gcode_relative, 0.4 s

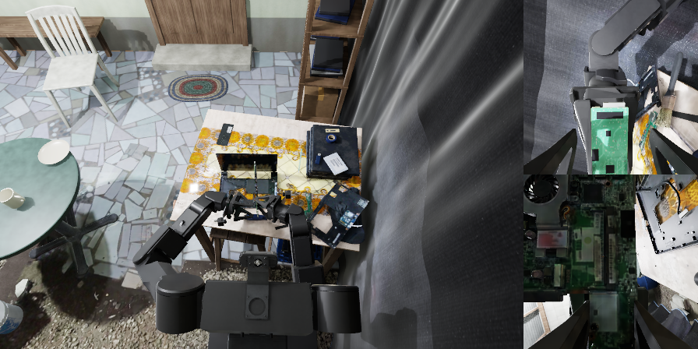R 424 23 142, 42 89 -20, -29 -8 -95, 36. L 385 51 151, -24 -97 5, -30 2 -95, 64. Camera -105 -28 1265, 51 3 -86, 4 -100 -2

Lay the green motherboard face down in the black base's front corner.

T1 G91 G1 X0.0 Y0.0 Z0.0 A0.0 B0.0 C0.0 S0.0
T2 G91 G1 X-1.8 Y-7.5 Z0.4 A0.2 B-0.1 C0.0 S64.6
